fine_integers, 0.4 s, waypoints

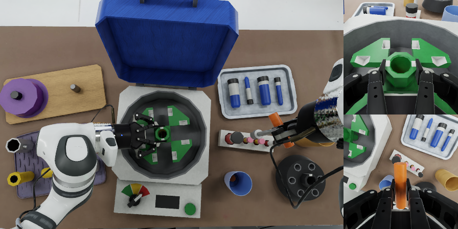R 490 -256 346, -2 3 -100, 40 -91 -4, 21. L 494 27 131, 9 -88 -47, -99 -10 1, 45. Camera 444 9 851, 16 -2 -99, 0 -100 2
49007,-25604,34649,-30357,-6419,221,2071,49378,2691,13118,16587,-14871,9846,4536

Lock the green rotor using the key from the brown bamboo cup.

49930,-16478,34915,-31185,-4714,63,23,49367,2678,13116,16583,-14873,9851,515
